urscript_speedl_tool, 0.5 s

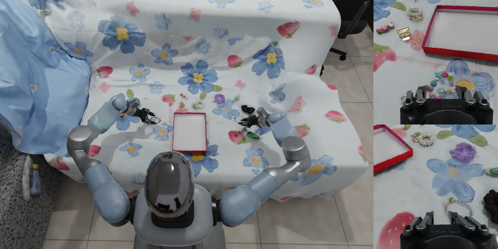R 351 1309 754, -47 78 41, 65 0 76, 29. L -209 1297 764, 60 79 12, 19 1 -98, 57. Camera 1365, 0 87 49, 100 0 0

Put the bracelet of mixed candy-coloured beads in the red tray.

speedl(in_tool([0.000, 0.000, 0.000, 0.00, 0.00, 0.00]), a=5) # right
rq_move(180) # right
speedl(in_tool([0.176, 0.133, 0.120, 0.00, 0.00, 0.00]), a=5) # left
rq_move(210) # left
